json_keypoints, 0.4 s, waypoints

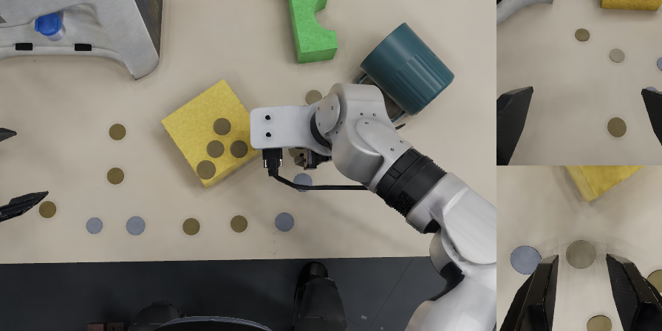R 304 -72 22, -3 25 -97, 100 8 -1, 35. L 255 267 78, 39 -66 -64, -82 -56 7, 85. Camera 138 -15 852, 16 1 -99, 5 -100 0
{"right": {"points": [307.4, -102.2, 137.5, 276.3, -73.9, 21.9, 331.0, -69.6, 21.2]}, "left": {"points": [207.6, 346.1, 154.5, 211.8, 237.7, 81.2, 298.0, 296.4, 73.9]}}

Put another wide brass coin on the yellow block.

{"right": {"points": [307.2, -103.8, 125.5, 277.1, -75.1, 9.8, 330.5, -71.5, 9.2]}, "left": {"points": [207.6, 346.1, 154.6, 211.7, 237.7, 81.3, 298.0, 296.4, 74.0]}}
